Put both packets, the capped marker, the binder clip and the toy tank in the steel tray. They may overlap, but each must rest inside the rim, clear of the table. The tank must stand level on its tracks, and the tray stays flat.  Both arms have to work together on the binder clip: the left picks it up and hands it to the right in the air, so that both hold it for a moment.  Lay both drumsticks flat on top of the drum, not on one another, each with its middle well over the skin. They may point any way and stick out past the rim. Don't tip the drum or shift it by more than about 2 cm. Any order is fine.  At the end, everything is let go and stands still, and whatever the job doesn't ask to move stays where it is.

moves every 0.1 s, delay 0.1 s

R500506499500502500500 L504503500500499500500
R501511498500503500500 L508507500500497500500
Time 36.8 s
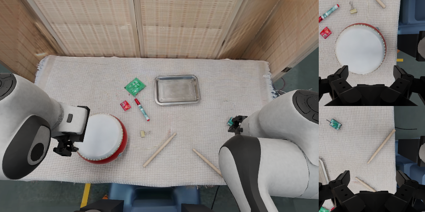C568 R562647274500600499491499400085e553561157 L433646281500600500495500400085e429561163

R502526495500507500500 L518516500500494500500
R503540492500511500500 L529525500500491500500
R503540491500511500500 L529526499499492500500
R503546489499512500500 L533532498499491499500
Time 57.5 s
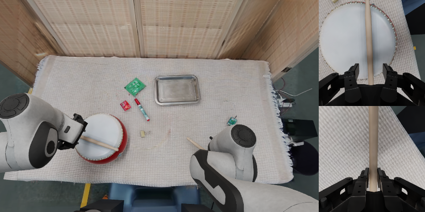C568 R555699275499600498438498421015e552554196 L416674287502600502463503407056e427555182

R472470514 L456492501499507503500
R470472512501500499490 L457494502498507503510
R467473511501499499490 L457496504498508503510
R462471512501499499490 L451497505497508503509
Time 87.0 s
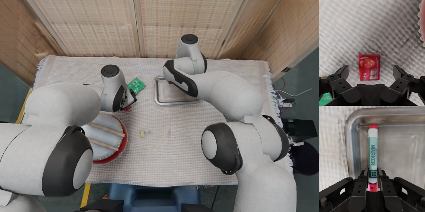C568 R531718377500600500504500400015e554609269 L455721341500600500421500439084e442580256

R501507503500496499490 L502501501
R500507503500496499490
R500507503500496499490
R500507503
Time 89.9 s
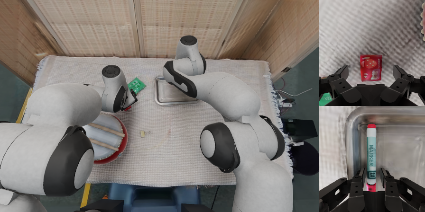C568 R531721378500600500507500400029e554612270 L455722341499600501421500439084e442580257

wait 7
R500494500
R501489500
R505473498
R509458496
R522445489499500500525
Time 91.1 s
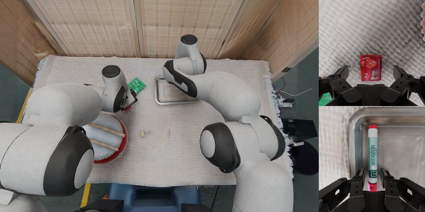C568 R531717380500600502507502400029e555610269 L455722341499600501421500439084e442580257

R535438480498501500525
R546444471497501501540
R550452464496501502526
R539468463495501503526
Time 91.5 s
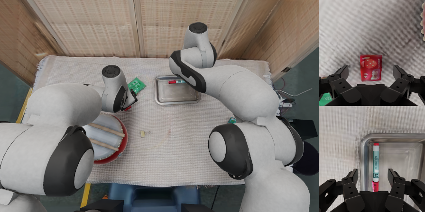C568 R543700380503600505508505400069e558600265 L455722341499600501421500439084e442580257

R524481466495501503512
R510490470495500504509
R502495474496500504500
R500495477496501504500
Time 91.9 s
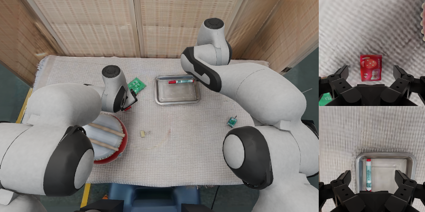C568 R552695376504600503508503400081e562593261 L455722341499600501421500439084e442580257

R500495479497501504500
R502493481497501504500
R504492481497501505500
R503493482497501505500
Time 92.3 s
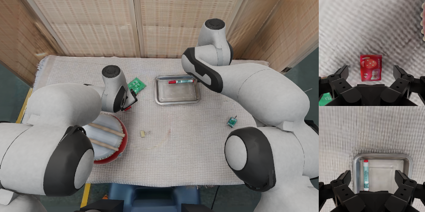C568 R553694375504600503508503400081e563592261 L455722341499600501421500439084e442580257

R501494482497501504500
R498495483497501504500
R496496483497501504500
R496497483497501504500
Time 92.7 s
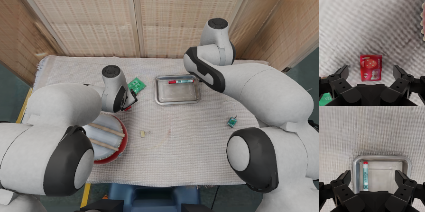C568 R554694374504600503508502400081e563591260 L455722341499600501421500439084e442580257

R496497483497501504500
R496496483497501504500
R496496484497501504500
R497496484497501504500
R497496484497501504500
R497496484497501504500
R497496484497501504500
R497496484497501504500
R498496485498501503500
R498497488
R499498493
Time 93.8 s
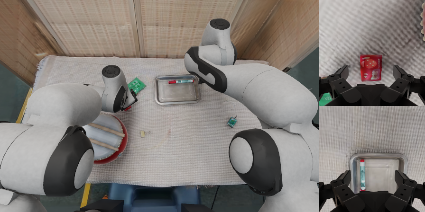C568 R554693371501600501507501400081e564589259 L455722341499600501421500439084e442580257

R498500497
R498501499
R498502500
R499502500
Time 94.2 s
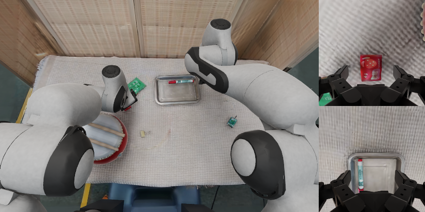C568 R553693370501600500507500400081e564588258 L455722341499600501421500439084e442580257

R499502500
R499502500
R499502500
R499501500
R499501501
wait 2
L500500500499501500460
L500500500499502500460
L500500500499502500460
L500499500499501499460
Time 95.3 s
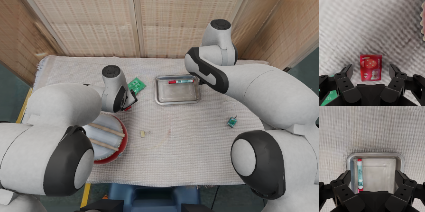C568 R553693370501600500507500400081e564588258 L455722341499600501421500439054e442580257

L500499500499501499460
L498502497499501500460
L497503496498501500463
L497503497499501500463
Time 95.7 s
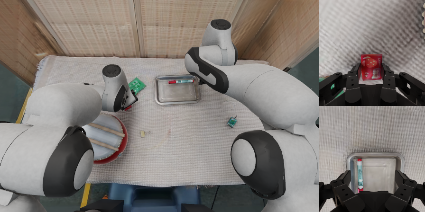C568 R553693370500600500507500400081e564588258 L456721342500600501420500439037e442580256

L497498497499501500463
L497493497
L501480498499500500490
L504466499
L521454503499497500490
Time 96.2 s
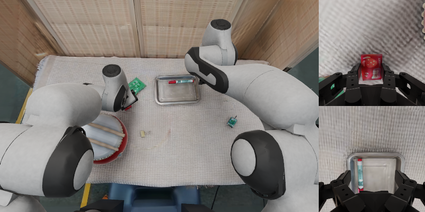C568 R553693370500600501507501400081e564588258 L456719342499600501420500440037e442579255

L537446507499494500490
L549456509499493500490
L554469510499494500490
L553484511498494500490
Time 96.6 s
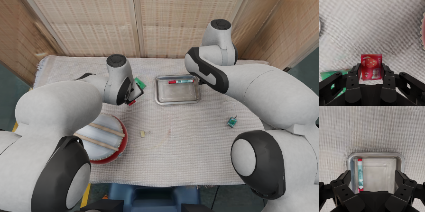C568 R553693370500600501507501400081e564588258 L467705345499600502424501435037e444575251

L537494508498495500490
L534500511498495500490
L536504514498495500490
L542505517498494500490
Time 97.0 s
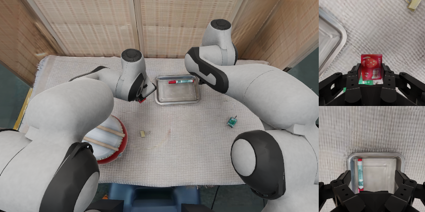C568 R553693370500600501507501400081e564588258 L479703346500600501427501432037e448576251

L537505515499495500490
L540505516499496500490
L542505516499495500490
L546504517498494500490
